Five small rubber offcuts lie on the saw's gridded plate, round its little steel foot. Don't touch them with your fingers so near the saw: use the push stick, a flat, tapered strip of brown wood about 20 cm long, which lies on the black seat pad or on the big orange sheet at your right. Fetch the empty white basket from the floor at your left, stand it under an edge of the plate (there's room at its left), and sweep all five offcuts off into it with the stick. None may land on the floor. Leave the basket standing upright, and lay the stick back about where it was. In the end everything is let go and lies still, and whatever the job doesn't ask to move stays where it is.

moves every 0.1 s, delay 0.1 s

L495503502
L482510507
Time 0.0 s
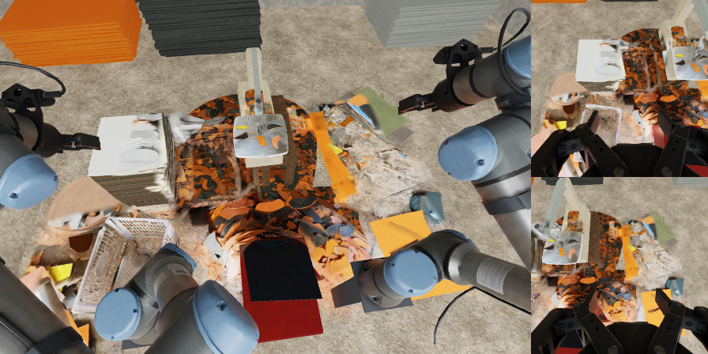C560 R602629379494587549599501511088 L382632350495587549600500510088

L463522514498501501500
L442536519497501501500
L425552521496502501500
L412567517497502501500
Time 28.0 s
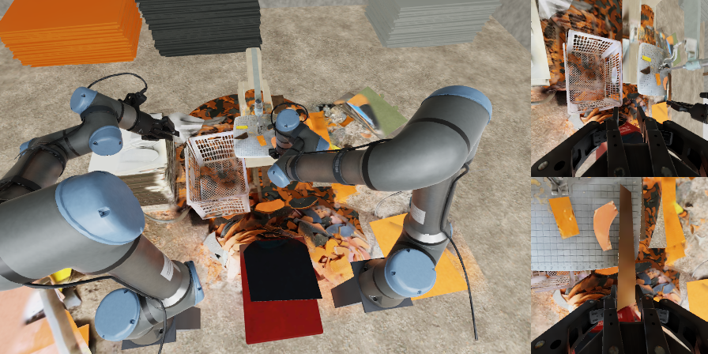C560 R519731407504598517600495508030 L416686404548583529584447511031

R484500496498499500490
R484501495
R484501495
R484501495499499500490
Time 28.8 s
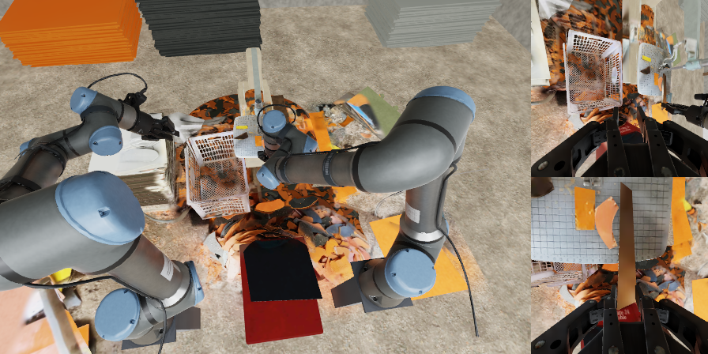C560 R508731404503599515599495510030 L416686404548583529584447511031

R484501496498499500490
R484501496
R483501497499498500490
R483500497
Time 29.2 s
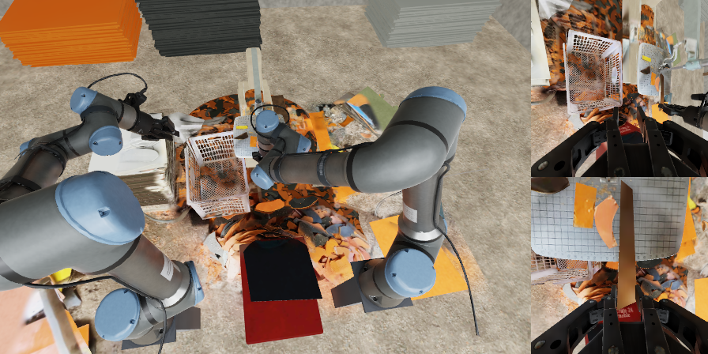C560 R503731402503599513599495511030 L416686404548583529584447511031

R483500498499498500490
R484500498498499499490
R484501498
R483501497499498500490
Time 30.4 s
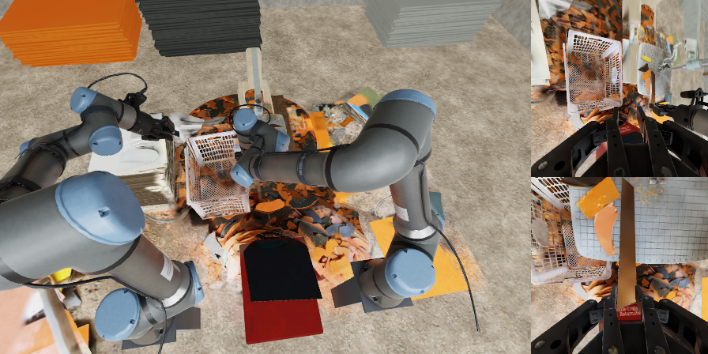C560 R485731402504599510599495511030 L416686404548583529584447511031

R483500501498502500490
R483500501
R484500502499502500490
R484501501499502500490
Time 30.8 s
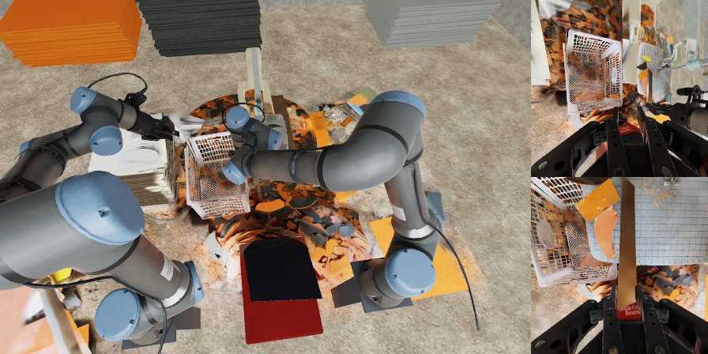C560 R479731403504600508600495508030 L416686404548583529584447511031

R484501501
R483501501499502500490
R484501502499502500490
R485501502499503500490
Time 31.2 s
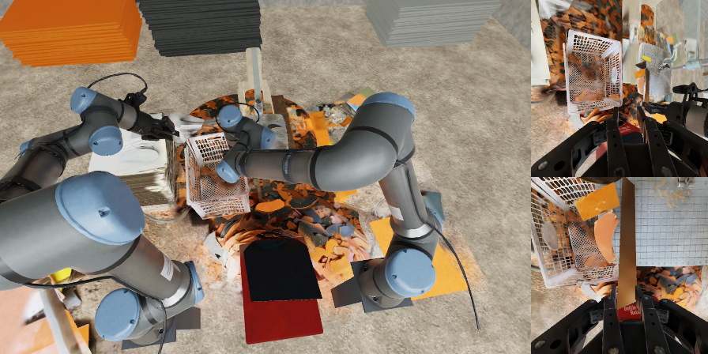C560 R474731403504600507600495506030 L416686404548583529584447511031

R489501501
R490501500
R490500500499501499490
R489500501
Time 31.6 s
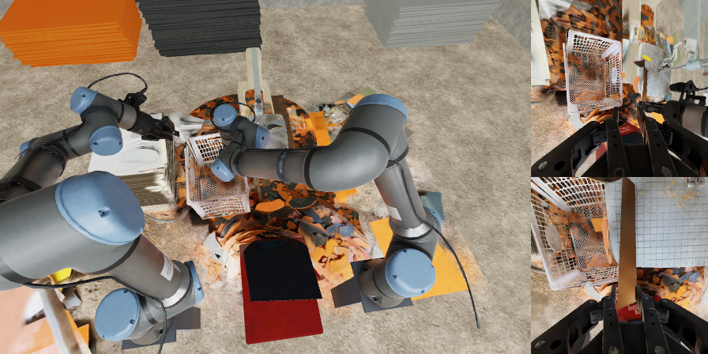C560 R470731404504600506600495504030 L416686404548583529584447511031

R493500500
R494501500
R494501500500501500490
R492501501
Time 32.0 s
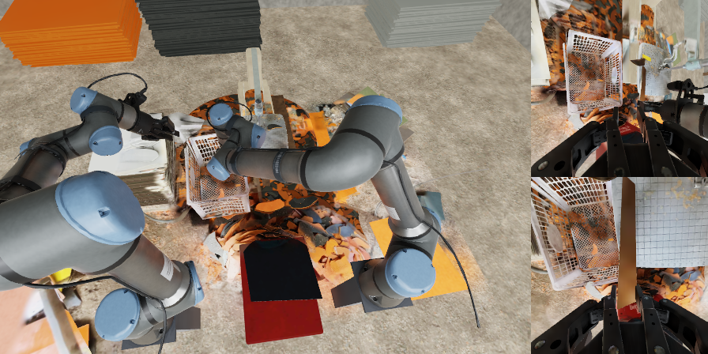C560 R467731404505600506600495503030 L416686404548583529584447511031

R493501500
R493501500499501500490
R495501500
R497495500
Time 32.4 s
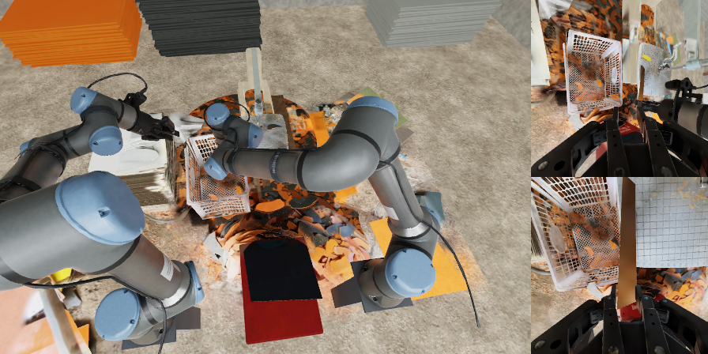C560 R465731404505600505600495502030 L416686404548583529584447511031

R499489500
R500484500
R499488501
R499494500
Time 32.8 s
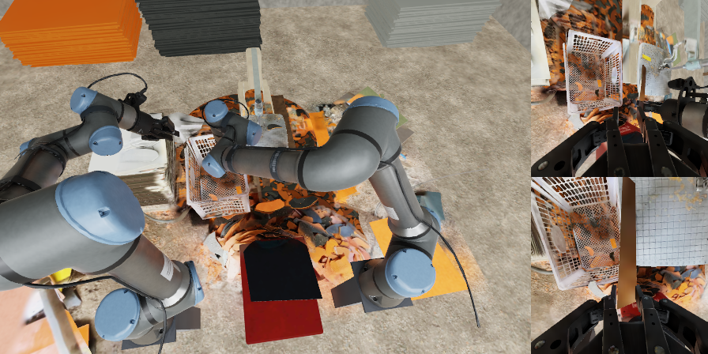C560 R465728404505600505600495502030 L416686404548583529584447511031

hold
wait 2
R509500517499509501490
R526501547498525501490
R535503560498532500490
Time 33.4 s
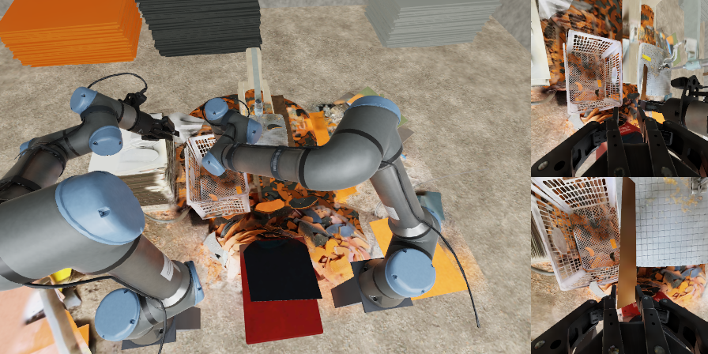C560 R467727410505600504599496491030 L416686404548583529584447511031

R525504539499521500490
R508503511499507500490
R501501500
hold
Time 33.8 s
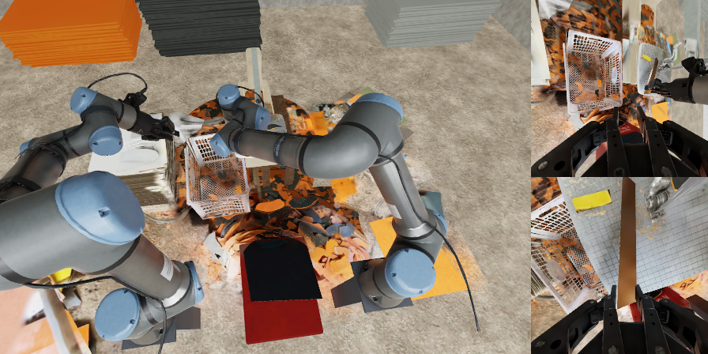C560 R473728420505600501596495473030 L416686404548583529584447511031

hold
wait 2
R500507500500499500490
R500513501500498500490
R501513500
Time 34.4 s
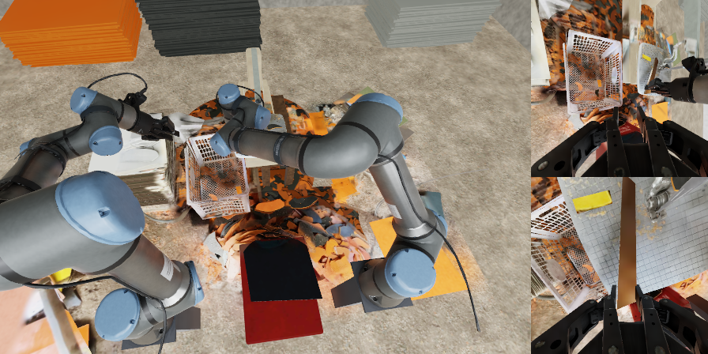C560 R473730420505600501596495473030 L416686404548583529584447511031

R501508500
R501504500
R497502500
R494501501
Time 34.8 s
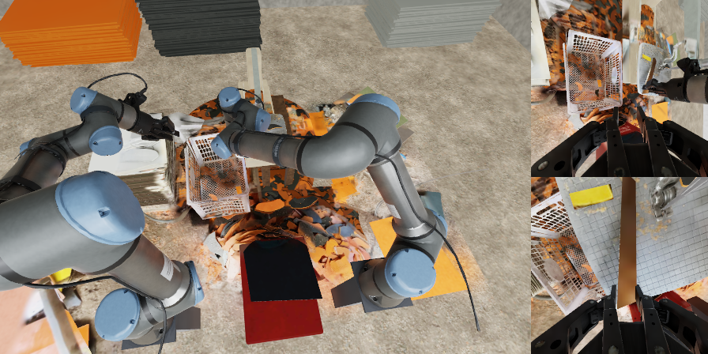C560 R473732420505600501596495474030 L416686404548583529584447511031

R489500501500502500490
R485500500
R483501500499503500490
R483501500
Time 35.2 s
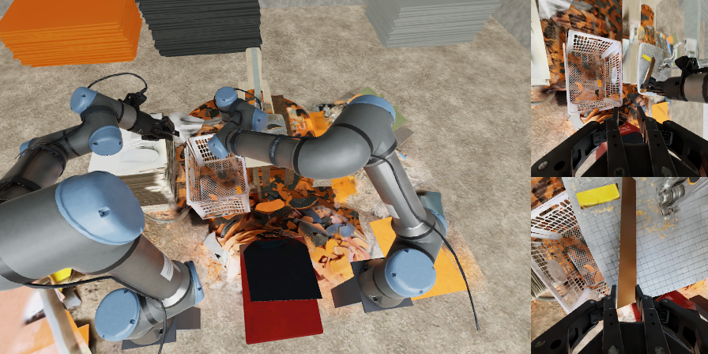C560 R469732421505600501596495472030 L416686404548583529584447511031

R483500501498502500490
R483500500499502500490
R483500500
R484501500499502500490
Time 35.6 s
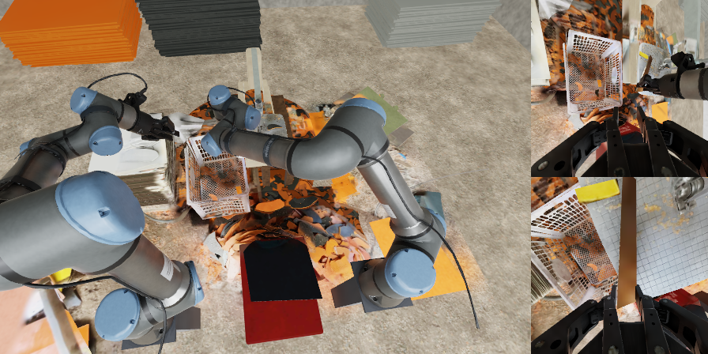C560 R463732421505600499595495470030 L416686404548583529584447511031

R483500501499502500490
R483500501499503501490
R483501500
R483501500499502501490
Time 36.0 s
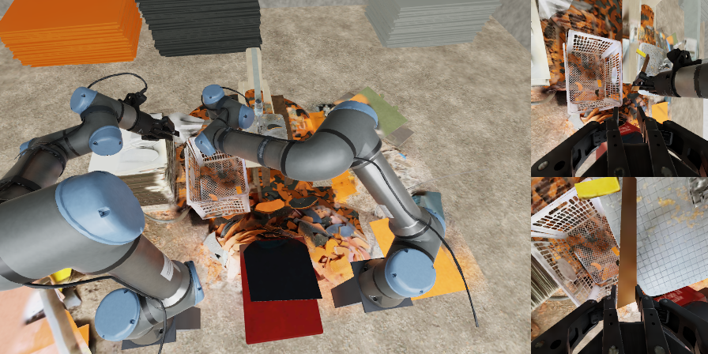C560 R458732422504600498594496467030 L416686404548583529584447511031

R483501500499502500490
R484500500
R489500500499502500490
R490500500
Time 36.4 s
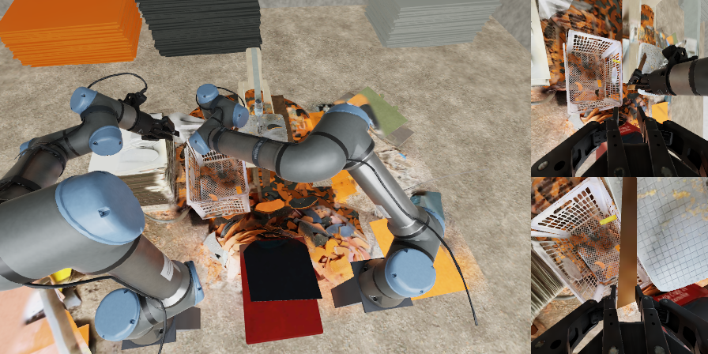C560 R452732422504600497593495465030 L416686404548583529584447511031

R491501500
R490501501499501500490
R493501499
R493500499
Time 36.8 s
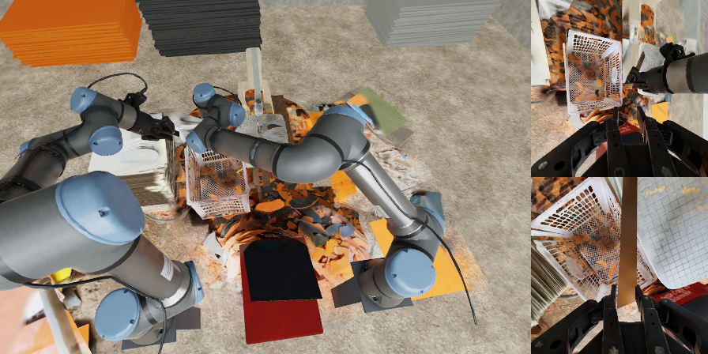C560 R449732422504600496593495463030 L416686404548583529584447511031

R493500499500501500490
R491500500
R492501500
R494501499
